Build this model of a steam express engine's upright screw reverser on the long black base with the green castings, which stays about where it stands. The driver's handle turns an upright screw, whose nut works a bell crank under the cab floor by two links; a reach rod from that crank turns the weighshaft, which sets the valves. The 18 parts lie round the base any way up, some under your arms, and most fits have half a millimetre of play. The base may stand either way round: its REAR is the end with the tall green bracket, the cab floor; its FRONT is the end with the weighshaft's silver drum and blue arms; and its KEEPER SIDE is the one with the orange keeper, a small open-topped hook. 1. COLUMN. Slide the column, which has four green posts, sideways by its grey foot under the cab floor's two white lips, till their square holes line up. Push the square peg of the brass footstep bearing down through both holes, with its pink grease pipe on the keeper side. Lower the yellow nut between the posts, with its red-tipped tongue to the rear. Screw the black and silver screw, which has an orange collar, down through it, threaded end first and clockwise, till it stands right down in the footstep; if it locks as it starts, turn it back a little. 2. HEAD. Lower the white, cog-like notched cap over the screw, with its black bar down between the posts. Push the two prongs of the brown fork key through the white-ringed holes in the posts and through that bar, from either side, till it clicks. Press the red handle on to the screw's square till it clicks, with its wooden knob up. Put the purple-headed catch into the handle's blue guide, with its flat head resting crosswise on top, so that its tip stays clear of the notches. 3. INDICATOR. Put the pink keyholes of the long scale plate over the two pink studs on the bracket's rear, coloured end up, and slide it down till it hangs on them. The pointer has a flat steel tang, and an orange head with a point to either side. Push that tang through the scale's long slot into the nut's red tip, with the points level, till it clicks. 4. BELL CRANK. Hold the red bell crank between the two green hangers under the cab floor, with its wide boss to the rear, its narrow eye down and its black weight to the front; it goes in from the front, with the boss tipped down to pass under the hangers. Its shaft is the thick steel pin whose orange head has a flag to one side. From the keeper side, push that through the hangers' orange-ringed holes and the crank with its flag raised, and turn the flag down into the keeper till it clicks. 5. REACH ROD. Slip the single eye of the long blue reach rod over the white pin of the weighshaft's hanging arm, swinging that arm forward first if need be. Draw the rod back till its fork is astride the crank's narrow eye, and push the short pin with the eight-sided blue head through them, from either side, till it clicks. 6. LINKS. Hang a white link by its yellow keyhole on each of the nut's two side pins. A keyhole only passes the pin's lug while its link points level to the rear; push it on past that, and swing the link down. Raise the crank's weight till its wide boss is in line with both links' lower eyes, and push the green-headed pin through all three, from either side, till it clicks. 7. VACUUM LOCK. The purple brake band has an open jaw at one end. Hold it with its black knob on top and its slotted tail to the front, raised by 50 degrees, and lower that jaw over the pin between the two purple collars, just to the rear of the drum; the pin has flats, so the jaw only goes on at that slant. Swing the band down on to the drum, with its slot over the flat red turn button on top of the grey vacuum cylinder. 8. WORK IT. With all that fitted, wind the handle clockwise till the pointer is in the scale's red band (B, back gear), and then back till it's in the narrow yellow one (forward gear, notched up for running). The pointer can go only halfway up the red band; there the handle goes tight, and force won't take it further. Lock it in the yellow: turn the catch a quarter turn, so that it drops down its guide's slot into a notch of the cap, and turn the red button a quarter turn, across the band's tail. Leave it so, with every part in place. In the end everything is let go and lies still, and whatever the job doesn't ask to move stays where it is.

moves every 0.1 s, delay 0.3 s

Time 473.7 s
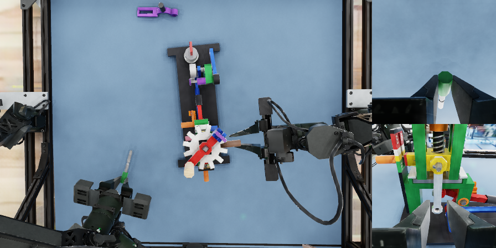C592 R520646234404526490489499599017 L451665205507592538403498524013

L513500510507518502490
L515500511508519502490
L516499512508520502490
L516499513509522503490
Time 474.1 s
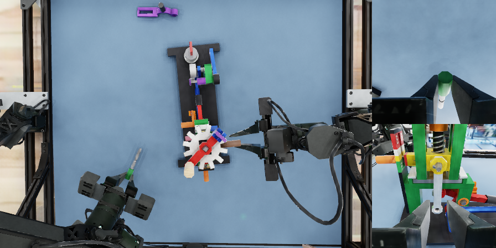C592 R520646234404526490489499599017 L455665208513590541409495541013

L515499514511522504490
L516497514513522504490
L516496514514522505490
L515497515514521506490
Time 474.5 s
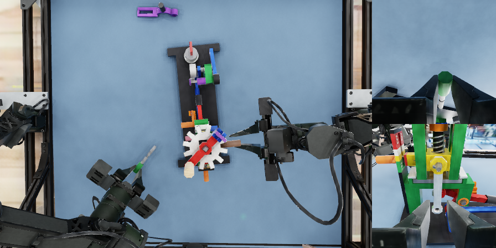C592 R520646234404526490489499599017 L461665213523585547425485564013

L513497516514520506490
L512496516515519506490
L512495515515518506490
L512494514515516507490
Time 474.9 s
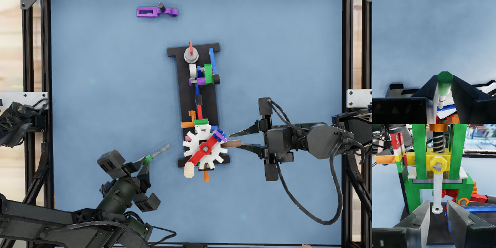C592 R520646234404526490489499599017 L467664219531578554448466579013

L510495513514514507490
L508495511513513506490
L506496511512511506490
L506496509510509505490
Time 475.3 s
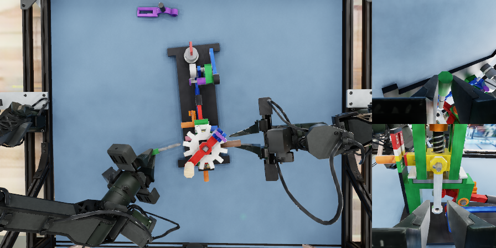C592 R520646234404526490489499599017 L471662225538570560472447580013

L505497508509506505490
L503498505506505504490
L502499503504503502490
hold
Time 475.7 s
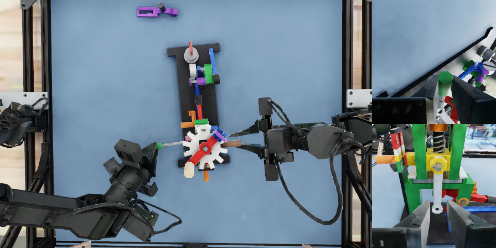C592 R520646234404526490489499599017 L474660229542564565488433573013

hold
hold
hold
hold
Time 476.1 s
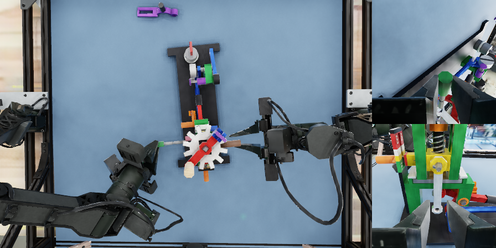C592 R520646234404526490489499599017 L475659230543561566493429570013

R496510504500500495500
R489534513498499484500
R487553521495498476500
R493547520493498479500
R498522509496499490500
R499505502
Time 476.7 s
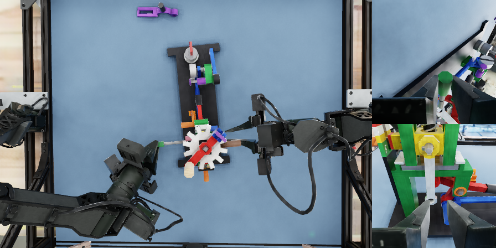C592 R518655237408539489489502599017 L475659230542561567493429570014

hold
hold
hold
hold
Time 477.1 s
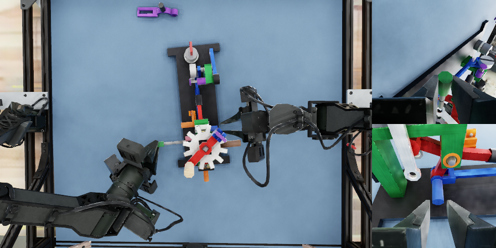C592 R517664241415551486489508599017 L475659230542561567493429570014

R497501499499500500512
R495503498499500500512
R493504499499500500508
R494503500
R495503500499500500500
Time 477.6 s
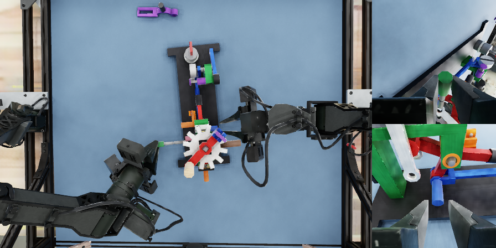C592 R516664241415550486489508599024 L475659230543561567493429570014

R496503500
R496502500
R496501500
R497502499
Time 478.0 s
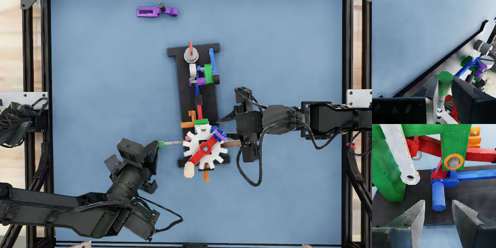C592 R514665240415550485489510599028 L475659230543561567493429570014

R497502500
R496502500
R497502500
R498501500
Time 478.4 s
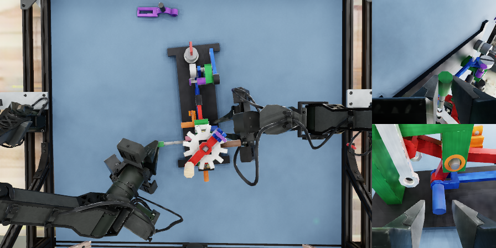C592 R513666240415550485488510599028 L475659230543561567493429570014

R498501500
R497501500
R498501500
R498501501
